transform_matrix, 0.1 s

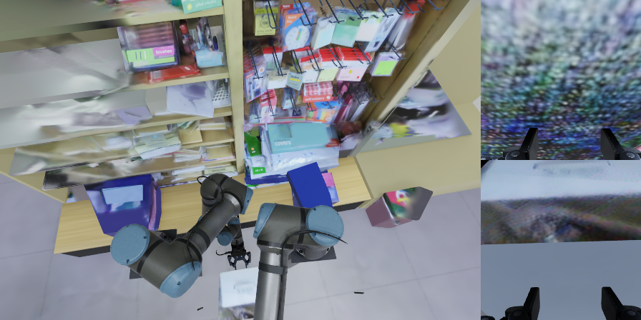R -311 -25 285, 77 1 -64, 2 -100 1, 60. L -35 -18 177, -81 -5 -58, -6 100 0, 60. Camera -154 -39 1804, 47 -2 -88, -9 -100 -2
right matrix: 0.635 0.024 0.772 -0.311 0.019 -1.000 0.014 -0.025 0.772 0.006 -0.635 0.285; gripper: 0.060
left matrix: -0.576 -0.064 -0.815 -0.035 -0.034 0.998 -0.054 -0.018 0.817 -0.003 -0.577 0.177; gripper: 0.060

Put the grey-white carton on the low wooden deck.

right matrix: 0.635 0.033 0.771 -0.311 0.025 -0.999 0.022 -0.025 0.772 0.006 -0.636 0.282
left matrix: -0.569 -0.065 -0.820 -0.038 -0.035 0.998 -0.054 -0.017 0.822 -0.002 -0.570 0.177
